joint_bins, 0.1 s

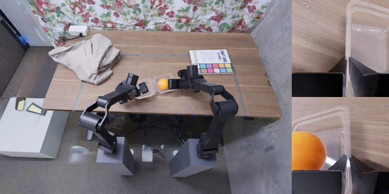R joints 9 104 55 -3 -21 6, 410 -118 43, 50 45 -74, 28 -89 -35, 0. L joints -21 89 44 -14 -2 -44, 332 131 43, 49 -15 -86, 31 -89 33, 1. Camera -190 46 939, 49 2 -87, 3 -100 -1

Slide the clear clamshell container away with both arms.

128 141 148 122 128 128 0 134 141 143 126 131 134 0
